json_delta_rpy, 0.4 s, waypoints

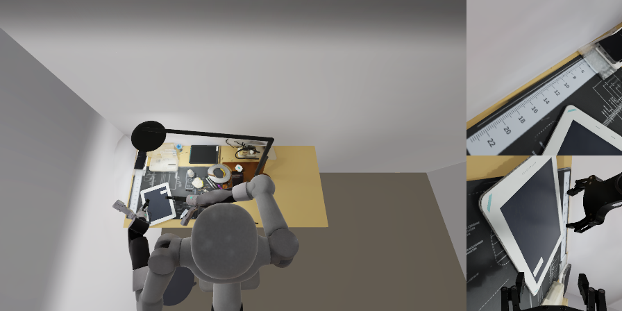R 262 341 74, 11 90 -43, 4 43 90, 69. L 226 522 47, 49 34 -81, 76 -61 21, 69. Camera 79 -25 1312, 35 -2 -94, -2 -100 1

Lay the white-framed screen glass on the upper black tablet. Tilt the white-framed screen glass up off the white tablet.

{"right": {"position": {"x": -1.7, "y": 7.7, "z": -22.0}, "rotation": {"roll": 0.1, "pitch": 0.9, "yaw": -0.5}, "grip": 1.00}, "left": {"position": {"x": 7.6, "y": -9.8, "z": -18.9}, "rotation": {"roll": -0.1, "pitch": -0.1, "yaw": -0.1}}}
